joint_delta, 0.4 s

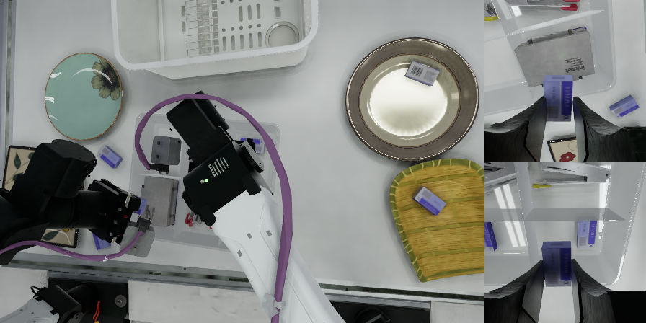R joints 35 107 89 -58 -16 -47, 302 -62 104, 3 36 -93, 100 -9 -1, 27. L joints -32 89 74 -71 21 77, 228 135 124, -13 -34 -93, -94 33 1, 27. Camera 298 -197 707, 2 20 -98, 1 -98 -20

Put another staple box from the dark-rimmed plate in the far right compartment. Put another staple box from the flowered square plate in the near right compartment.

R499504467536500501489 L500497500500500500489
